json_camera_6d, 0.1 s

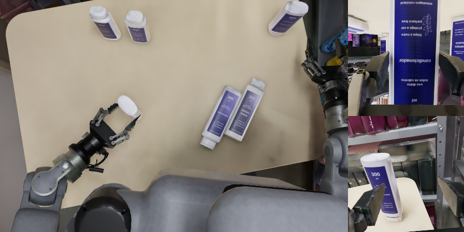R 389 -199 884, -7 -95 30, 100 -6 4, 73. L -122 -18 944, 66 -64 40, -71 -70 5, 58. Camera 1045, 0 -7 -100
{"right": {"position": [0.389, -0.199, 0.884], "rotation": [0.025, -0.306, -0.952, 0.997, -0.060, 0.045], "gripper": 0.073}, "left": {"position": [-0.122, -0.018, 0.944], "rotation": [-0.253, 0.317, 0.914, -0.711, -0.701, 0.047], "gripper": 0.058}}

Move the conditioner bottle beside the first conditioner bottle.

{"right": {"position": [0.389, -0.199, 0.884], "rotation": [0.025, -0.306, -0.952, 0.997, -0.060, 0.046], "gripper": 0.073}, "left": {"position": [-0.114, -0.033, 0.922], "rotation": [-0.235, 0.336, 0.912, -0.718, -0.693, 0.070], "gripper": 0.017}}
